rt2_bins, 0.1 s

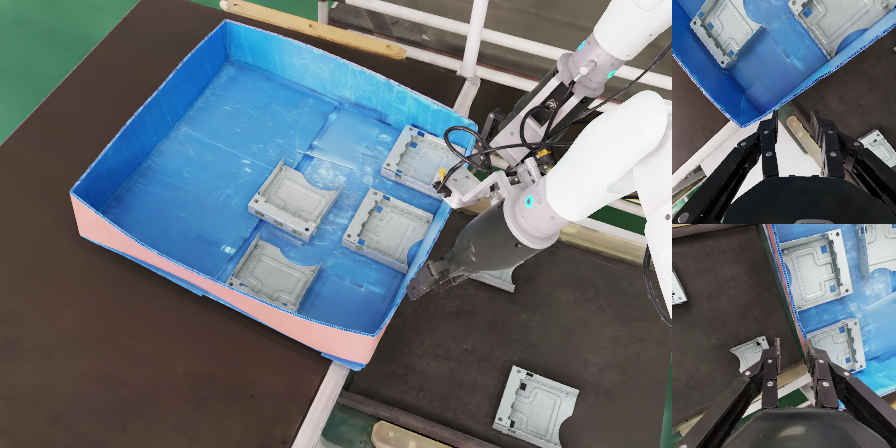R 528 -109 356, 40 15 -90, 88 -32 34, 28. L 542 117 359, 45 -2 -89, -60 -75 -28, 39. Camera 431 698 1239, 24 -57 -79, -92 -39 0

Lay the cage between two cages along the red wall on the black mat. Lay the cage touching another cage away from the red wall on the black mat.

0 139 132 131 142 127 97 181 148 133 129 121 116 146 153
